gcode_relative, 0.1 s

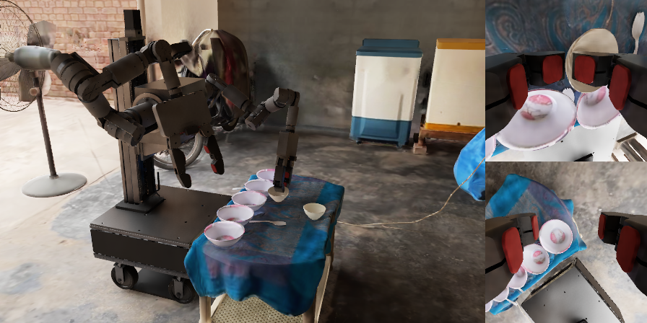R 341 -429 318, 30 -3 -95, -63 -75 -18, 106. L 487 95 55, -4 -34 -94, -10 -93 34, 2. Camera 941 -1677 878, -32 88 -34, 94 34 0

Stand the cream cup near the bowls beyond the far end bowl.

T2 G91 G1 X-0.1 Y-0.3 Z1.2 A0.0 B-0.1 C0.0 S0.0
